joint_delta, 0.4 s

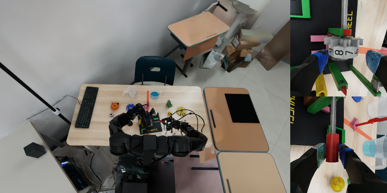R joints 22 48 -64 64 -25 0 36, 280 -123 89, 41 74 -53, 69 13 71, 18. L joints -46 -16 69 63 -61 -38 66, 256 -11 96, -22 -40 -89, -93 -18 32, 56. Camera -172 31 1268, 50 0 -87, 3 -100 2

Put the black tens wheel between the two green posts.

R500500500500500500500482 L436387452675370562631504
